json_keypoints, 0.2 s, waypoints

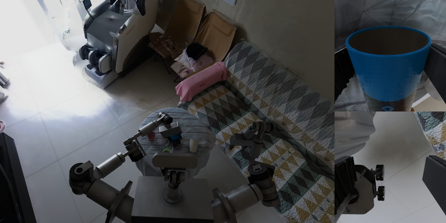R 348 -441 175, 1 2 -100, 0 -100 -2, 72. L 467 -37 37, -9 -36 -93, 18 -92 34, 72. Camera -170 28 1333, 56 1 -83, 3 -100 2
{"right": {"points": [346.9, -442.7, 295.3, 348.3, -394.7, 176.1, 347.9, -486.7, 174.6]}, "left": {"points": [478.0, 6.9, 148.7, 475.7, -78.8, 53.0, 458.9, 5.8, 21.7]}}

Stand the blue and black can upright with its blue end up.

{"right": {"points": [346.8, -442.7, 295.2, 348.1, -395.1, 176.0, 347.8, -486.4, 174.5]}, "left": {"points": [478.0, 6.9, 148.7, 474.3, -71.9, 50.4, 460.3, -1.1, 24.2]}}
